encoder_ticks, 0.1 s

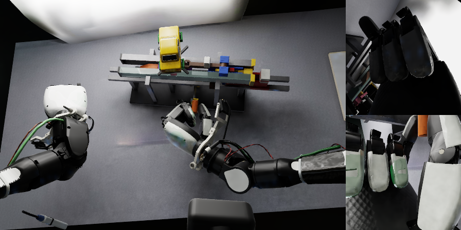R joints -40 -85 48 -139 -37 -17, 386 64 95, 49 -7 -87, -12 -99 1, 15, tips 48 93 67, 50 53 72, 23 76 8, 36 74 -7, 49 74 -22. L joints 50 -29 33 -83 -55 121, 335 363 131, 16 -18 -97, 94 33 9, 37, tips 26 -110 65, 26 -47 68, 13 -81 2, 28 -79 -10, 44 -78 -23. Camera 142 22 852, 28 12 -95, 7 -99 -11
1590,1084,2590,462,1632,1855,15,48,93,67,50,53,72,23,76,8,36,74,-7,49,74,-22,2616,1714,2421,1109,1422,3428,37,26,-110,65,26,-47,68,13,-81,2,28,-79,-10,44,-78,-23

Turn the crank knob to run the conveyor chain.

1577,1095,2585,452,1627,1861,0,48,93,67,50,53,72,23,76,8,36,74,-7,49,74,-22,2616,1714,2421,1109,1422,3428,35,26,-110,65,26,-47,68,13,-81,3,28,-79,-10,44,-78,-23
